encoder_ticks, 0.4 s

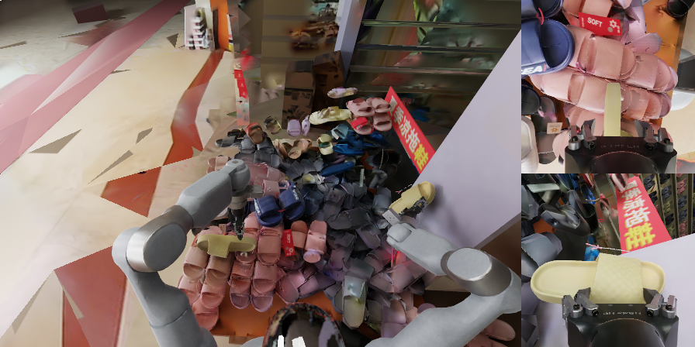R joints -105 -53 27 96 94 -15 42, 648 -602 382, 78 -58 -24, 0 -38 92, 82. L joints 97 73 -54 -86 -73 32 76, 451 163 391, -8 -2 -100, -99 -14 8, 64. Camera -59 70 1263, 69 2 -72, 5 -100 1
856,1446,2358,3138,3112,1877,2528,82,3154,2880,1431,1067,1212,2417,2909,64

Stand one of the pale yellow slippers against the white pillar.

854,1448,2356,3136,3111,1878,2528,42,3148,2918,1470,1092,1219,2390,2943,64
